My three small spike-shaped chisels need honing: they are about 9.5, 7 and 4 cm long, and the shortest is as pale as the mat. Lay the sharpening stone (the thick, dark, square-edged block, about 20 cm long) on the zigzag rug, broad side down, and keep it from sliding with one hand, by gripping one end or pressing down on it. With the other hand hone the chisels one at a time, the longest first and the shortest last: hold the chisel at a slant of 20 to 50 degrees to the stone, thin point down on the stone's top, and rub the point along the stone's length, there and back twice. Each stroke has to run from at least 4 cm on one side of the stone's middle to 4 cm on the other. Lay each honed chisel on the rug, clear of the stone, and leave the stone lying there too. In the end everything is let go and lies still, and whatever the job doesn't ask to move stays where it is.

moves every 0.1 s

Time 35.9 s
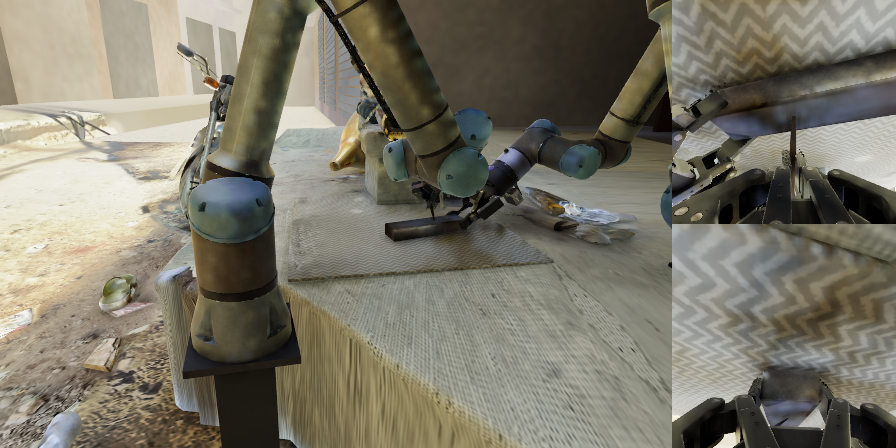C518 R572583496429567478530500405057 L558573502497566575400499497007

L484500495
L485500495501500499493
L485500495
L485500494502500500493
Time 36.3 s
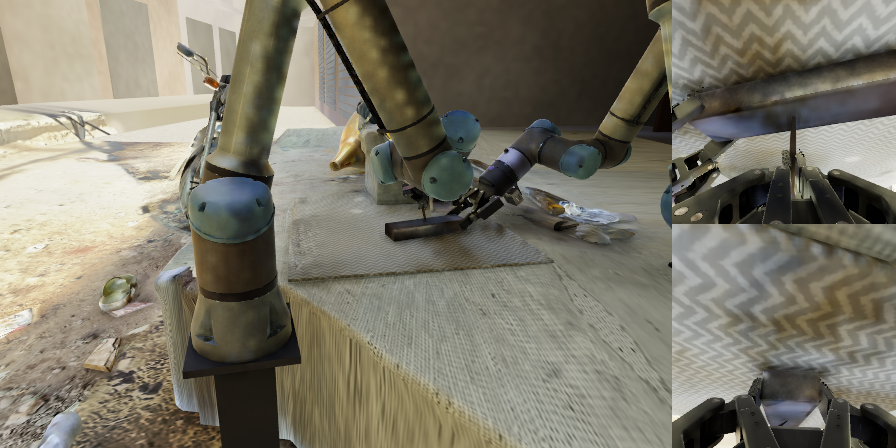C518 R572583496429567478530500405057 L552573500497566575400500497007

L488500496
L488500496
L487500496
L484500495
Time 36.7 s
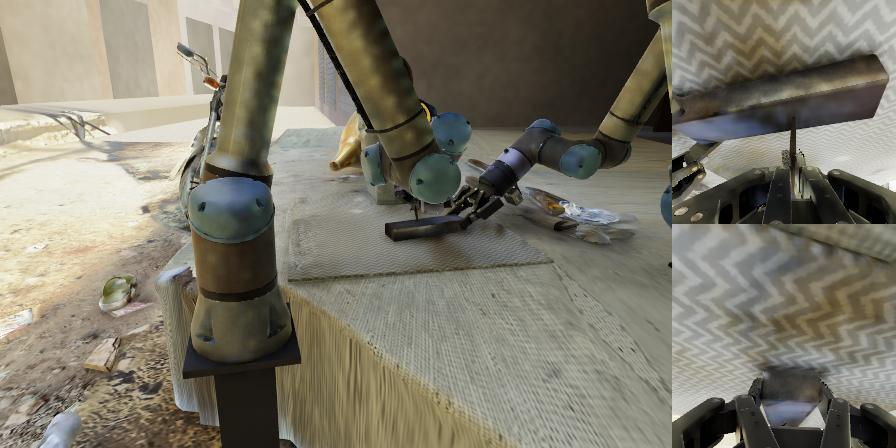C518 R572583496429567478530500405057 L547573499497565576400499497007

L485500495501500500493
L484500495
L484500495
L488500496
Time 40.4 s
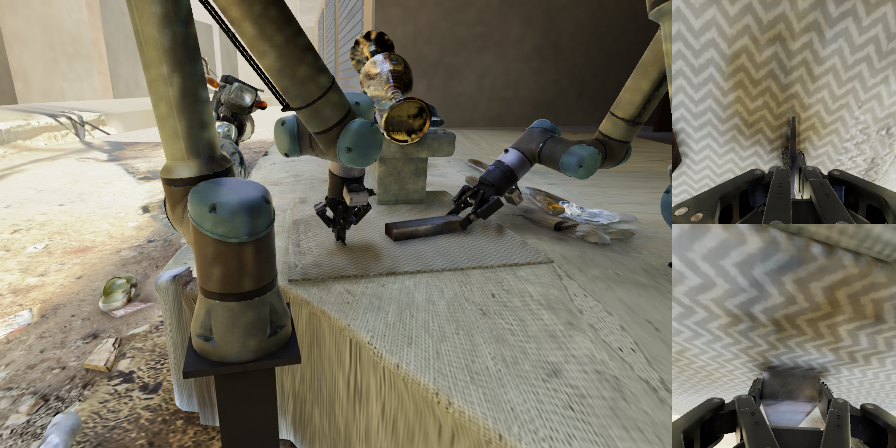C518 R572583496429567478530500405057 L501586479491595530405500470008

L500503500
L499502499
L500502500
L500502500
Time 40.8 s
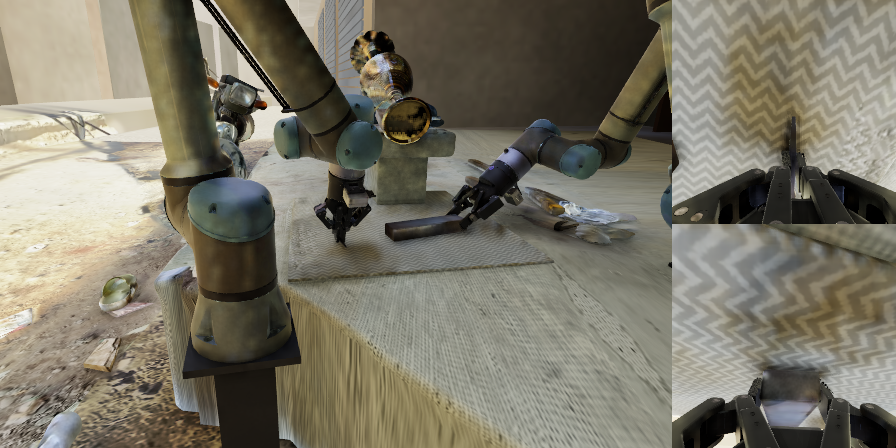C518 R572583496429567478530500405057 L501587479491595530405500470007

L500502500
L500502500
L500503500
L500503500
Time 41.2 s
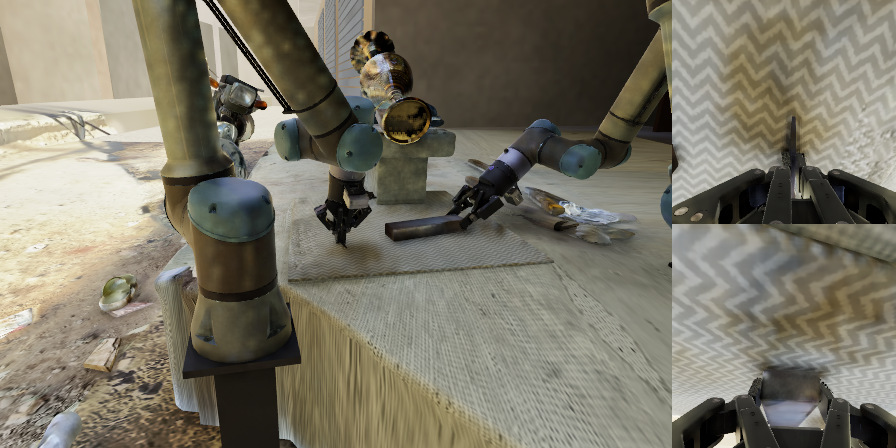C518 R572583496429567478530500405057 L501588479491595530405500470007

L500500500
L500500500
L500499500
hold
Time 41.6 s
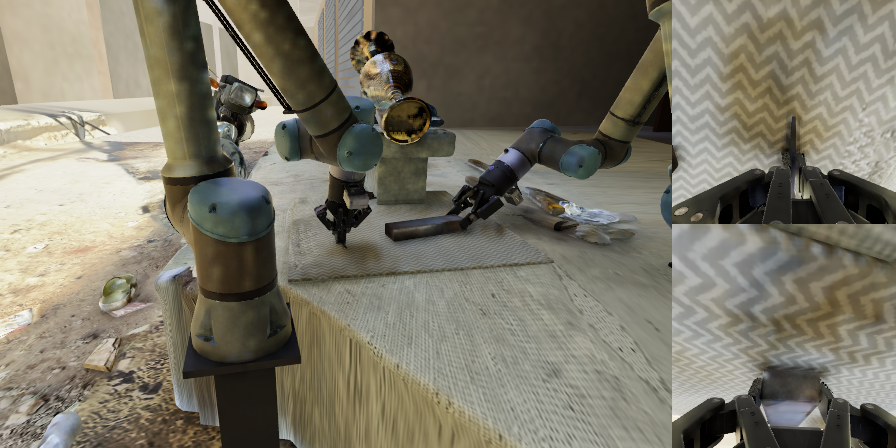C518 R572583496429567478530500405057 L501588479491595530405500470007

hold
hold
L500499500500500500514
L500499500500500500514
L500499500500500500514
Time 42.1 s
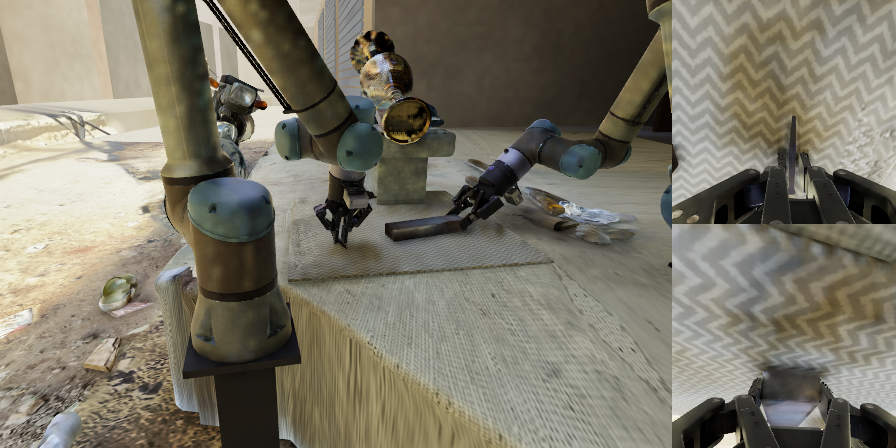C518 R572583496429567478530500405057 L501588479491595530405500470018

L501500500500500500506
L500499500
L500497500
L500475500
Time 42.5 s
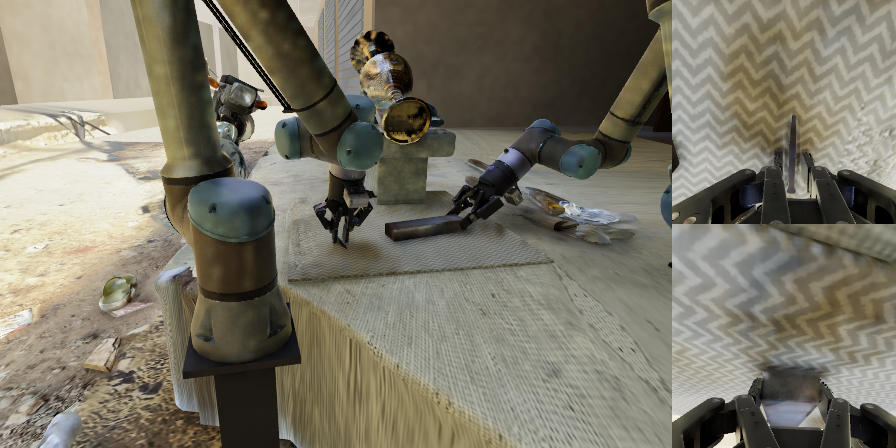C518 R572583496429567478530500405057 L501586479490595530405500470021

L500454500
L501460500
L500484500
hold
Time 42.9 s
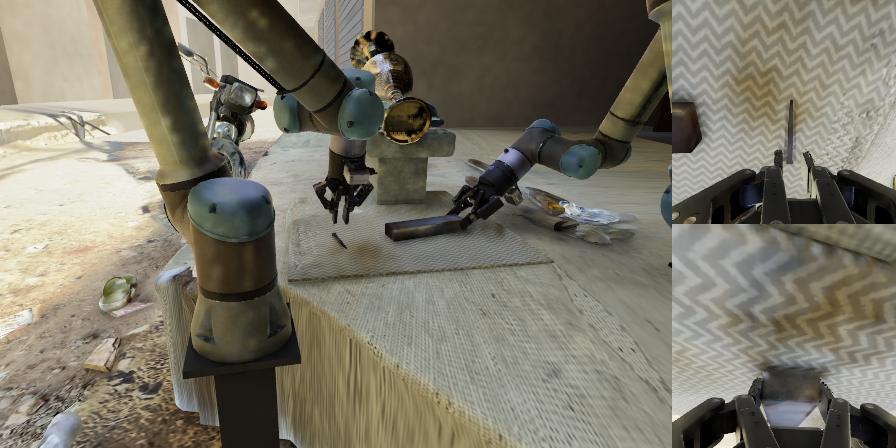C518 R572583496429567478530500405057 L501575479491595530405500470021

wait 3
L499500502
L495500507498501501500
L490499515496502502500
L485498524493503502500
L479499532491503502500
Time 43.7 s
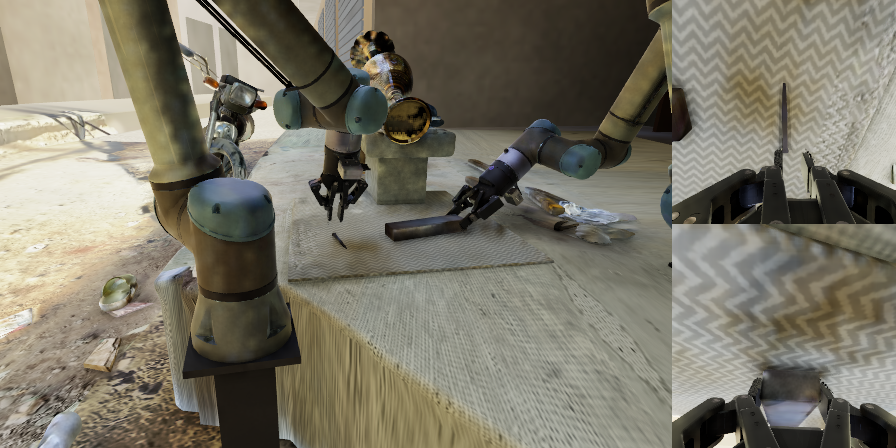C518 R572583496429567478530500405057 L497575485489596524404496473021

L471500539490504501500
L463502543489505500500
L456503546489506499500
L449505548489506497500
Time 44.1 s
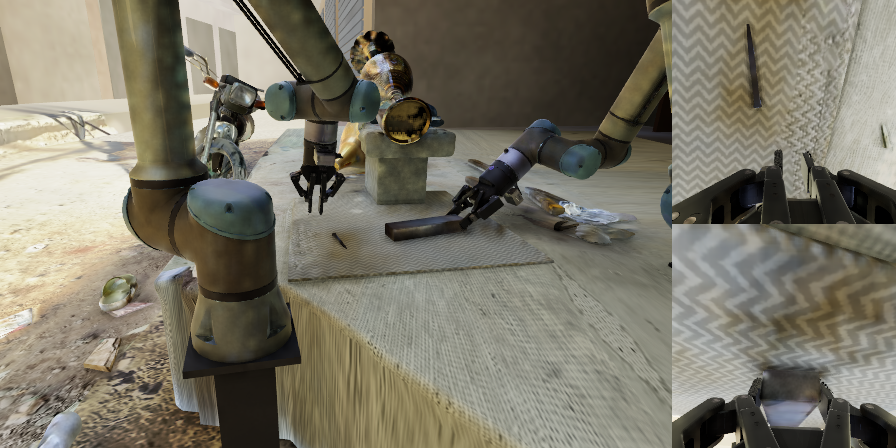C518 R572583496429567478530500405057 L484576501490599511402493480021

L443507547491506496500
L438509544492505494500
L437510538494505494500
L439511532495505494500
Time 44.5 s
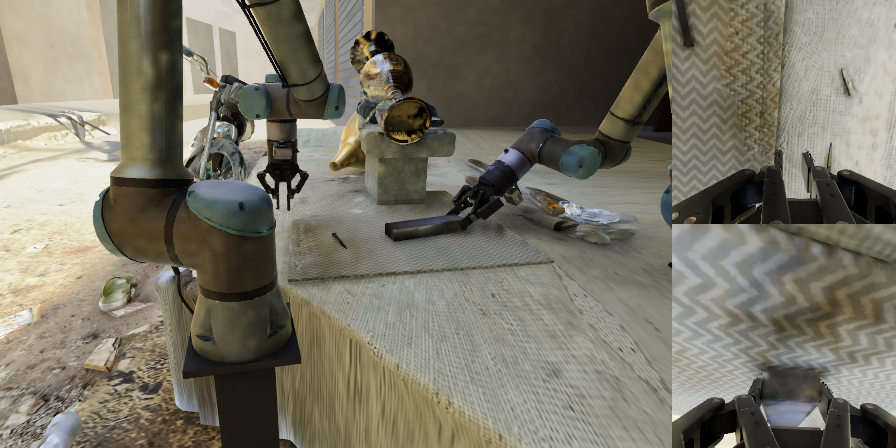C518 R572583496429567478530500405057 L462579517498600502401498487021

L446510525497504494500
L458508518498503495500
L473505510499501497500
L489502504
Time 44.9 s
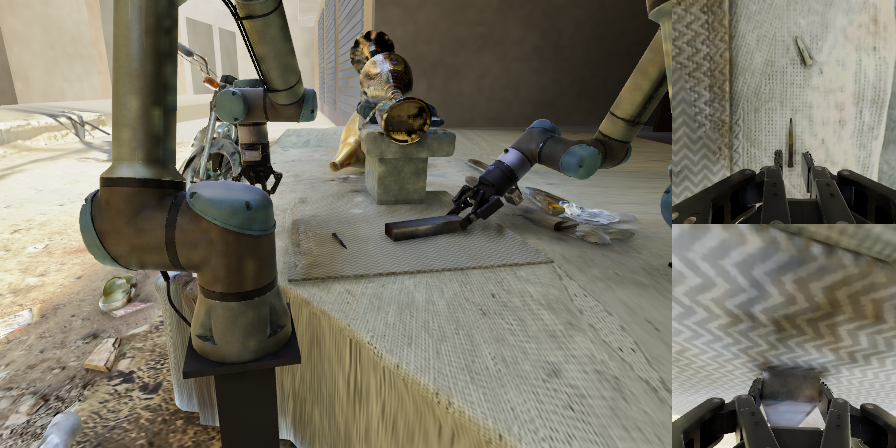C518 R572583496429567478530500405057 L448582523503600500401503490021

L497500501
hold
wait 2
L501511501
L502533501
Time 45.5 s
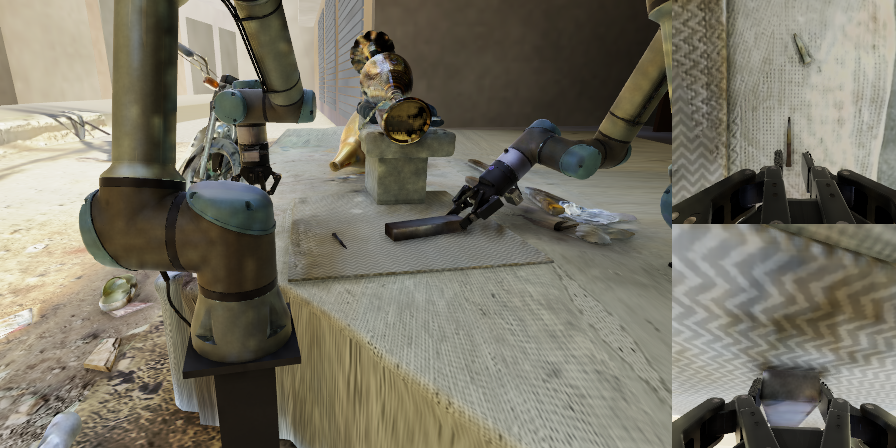C518 R572583496429567478530500405057 L447584524503600500401503490021

L502542499
L501528498
L501508499
hold
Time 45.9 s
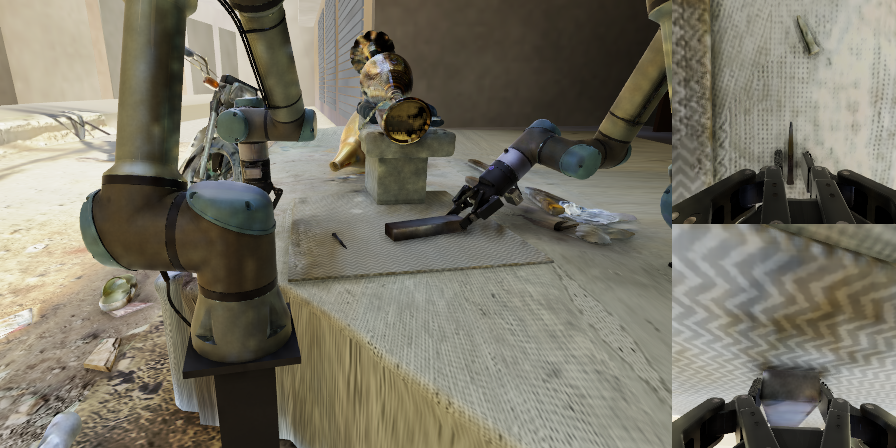C518 R572583496429567478530500405057 L448593524503600500401503490021

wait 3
L500501500
hold
L500502500
hold
L500502499
hold
L500502499
L500502500
L500502500
L500502500
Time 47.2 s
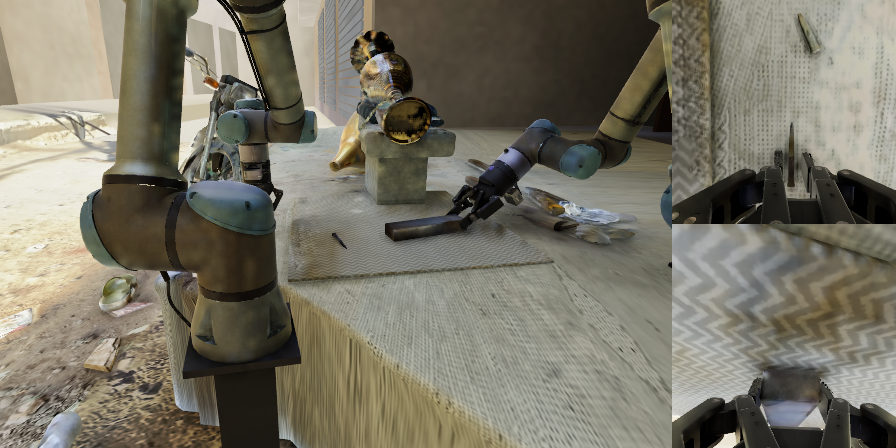C518 R572583496429567478530500405057 L448594523503600500401503490021

hold
L500502500
L500502500
L500502500
L500500500
hold
L500499500
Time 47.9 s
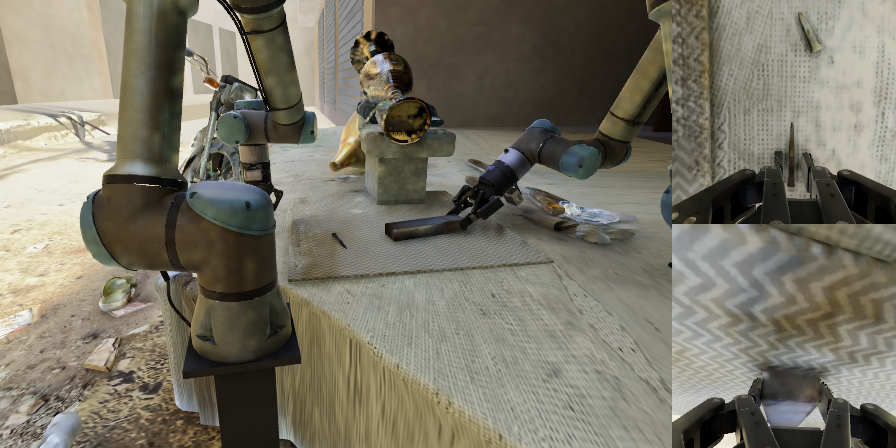C518 R572583496429567478530500405057 L448594524503600500401503490021

L500498500
L500497501
L500497501
L500498502501500500479
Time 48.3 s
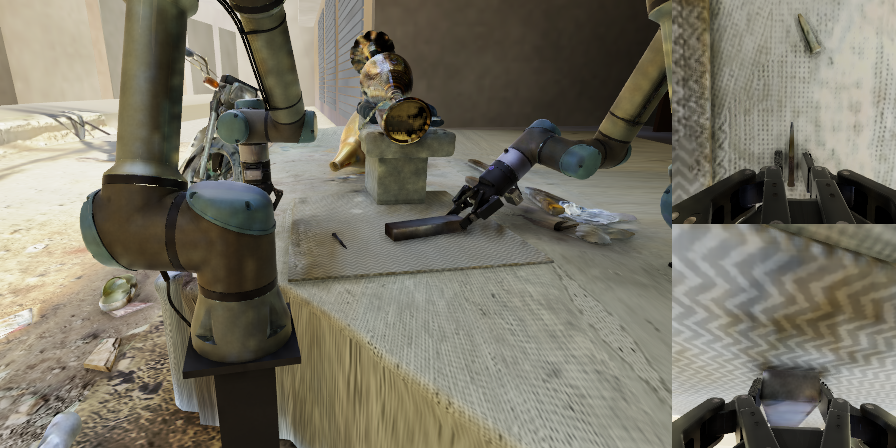C518 R572583496429567478530500405057 L448594524503600499401503490021

L500499501501500500479
L500499501500500500479
L500499500500500500493
L500499501500500500494
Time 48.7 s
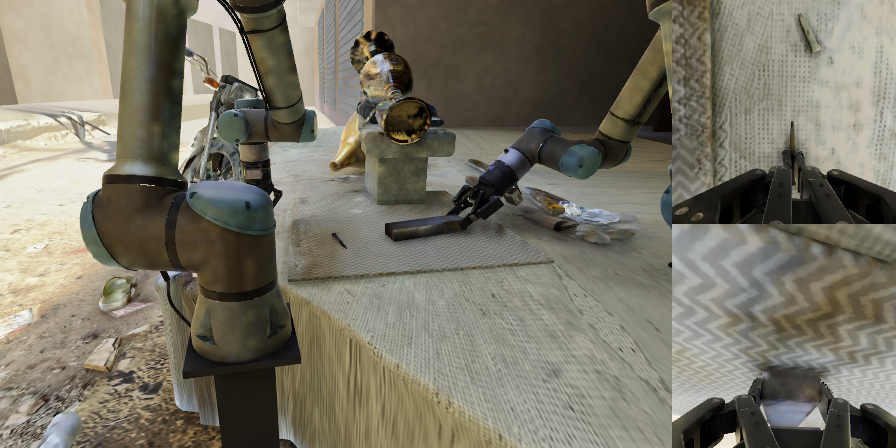C518 R572583496429567478530500405057 L448593524503600500401503490006

L500500500501500500494
L500500500500500500494
hold
hold
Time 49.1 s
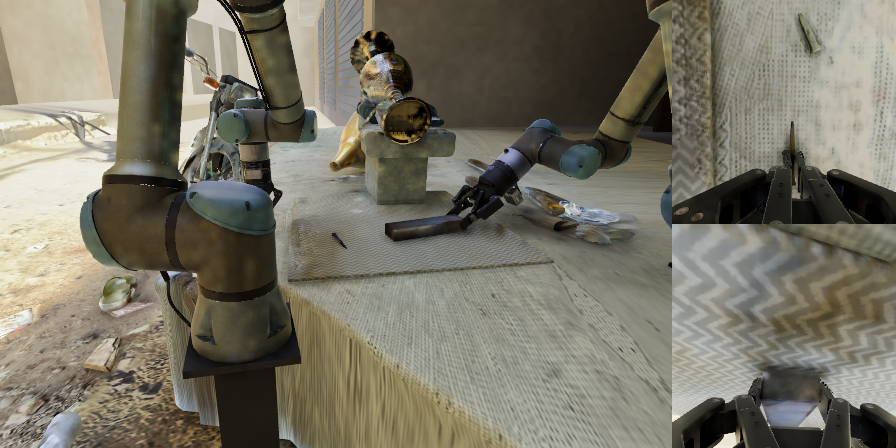C518 R572583496429567478530500405057 L448593524503600500401503490006

hold
hold
L499483500
L499465500
L500446501
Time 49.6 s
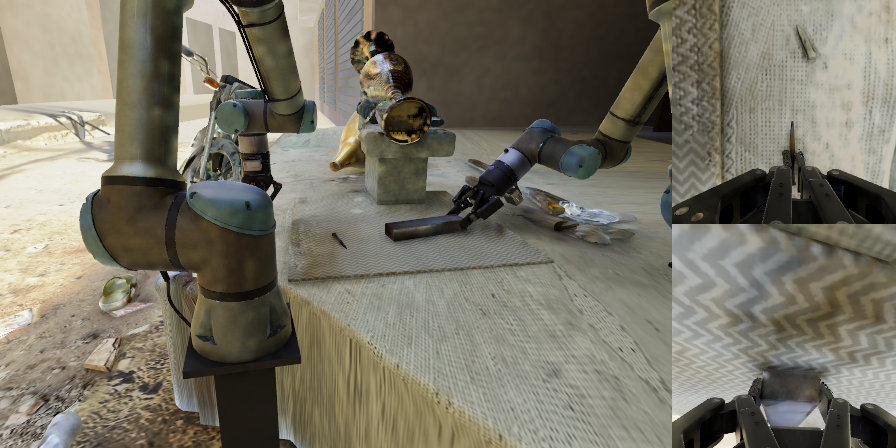C518 R572583496429567478530500405057 L448586524503600499401503490006

L500441500
L500440500
L500442500
L500465501
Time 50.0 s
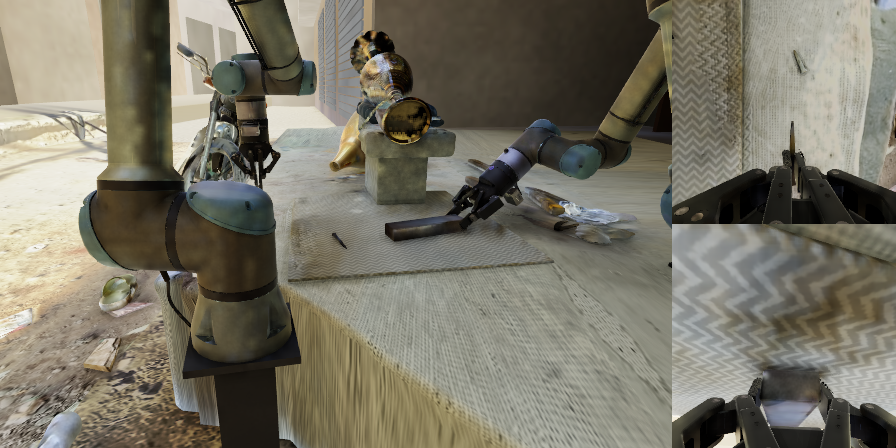C518 R572583496429567478530500405057 L448567524503600499401503490006

L500484501
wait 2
L504501500
L514504501501501502494
L530508502503501505494
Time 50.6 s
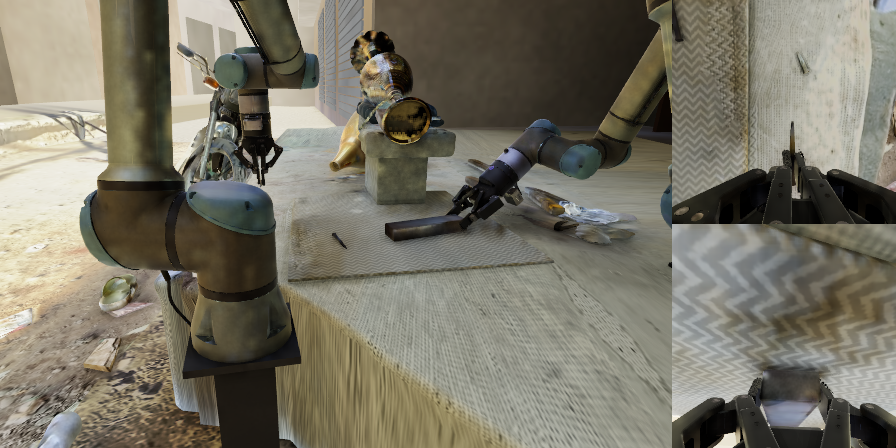C518 R572583496429567478530500405057 L449564524503600500400503490006

L545511501504502508494
L559512500506502509494
L569513497509502510494
L578513493512502509494
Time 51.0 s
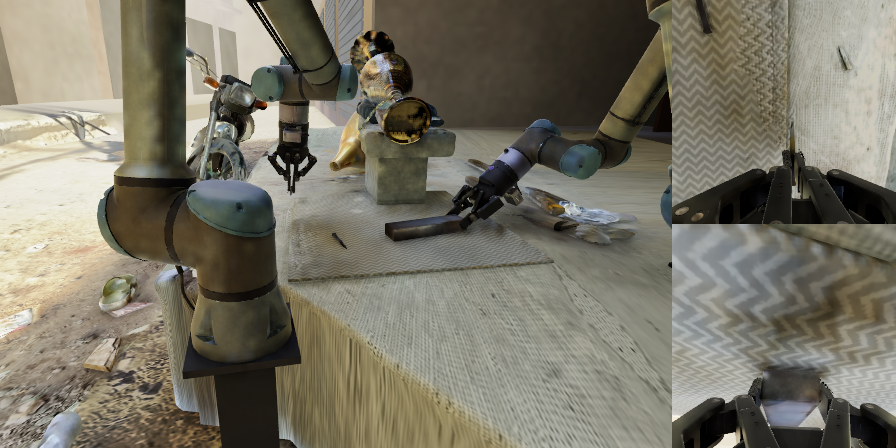C518 R572583496429567478530500405057 L469568524492599508401492493006

L583511487514502508494
L586510482516502506494
L586507476518502504494
L584505471519503501494
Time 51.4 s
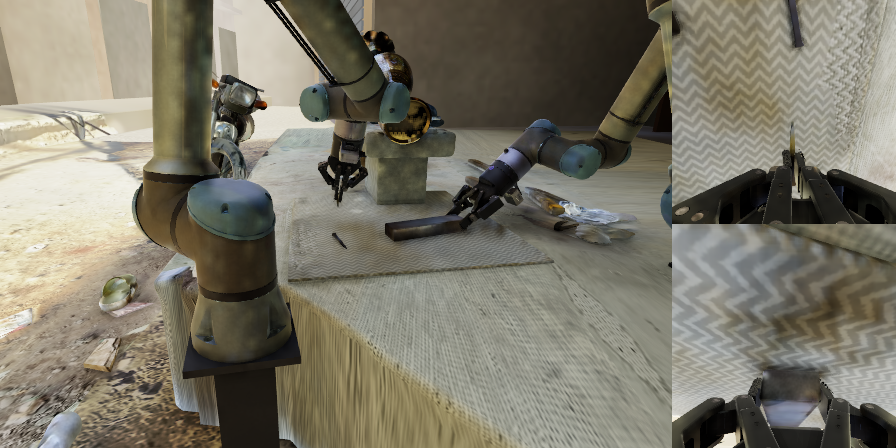C518 R572583496429567478530500405057 L500573518484595527401486493006

L579501466519503498494
L572499464518503496494
L563497463517503494494
L553496465515503493494
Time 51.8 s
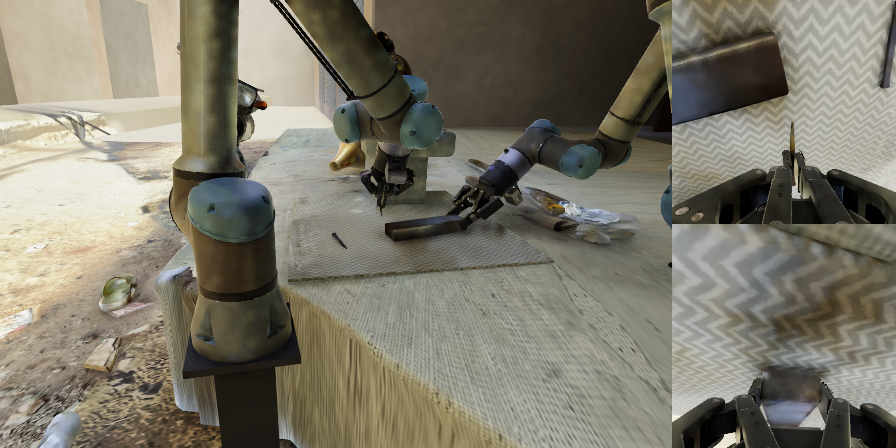C518 R572583496429567478530500405057 L530572503491585551400493494006

L543496469512503493494
L531496476508502494494
L518498485505501496494
L507498493
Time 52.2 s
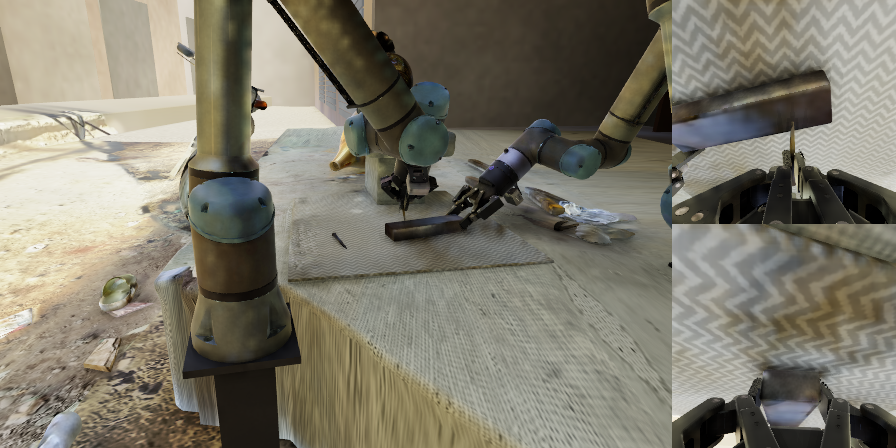C518 R572583496429567478530500405057 L540571495498580560400500496006

L502499498
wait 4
L500500500
L500501500
L500502500
L500503500
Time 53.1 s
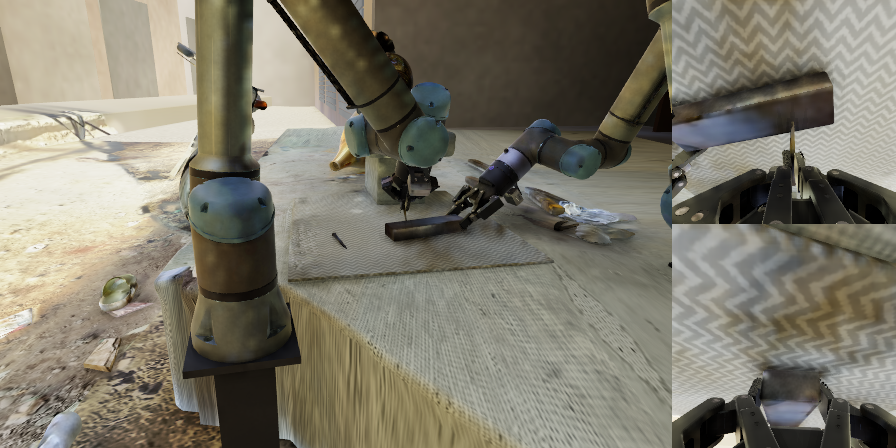C518 R572583496429567478530500405057 L541571495498580560400501496006

L499503500
L499503500
L499503500
L499504500
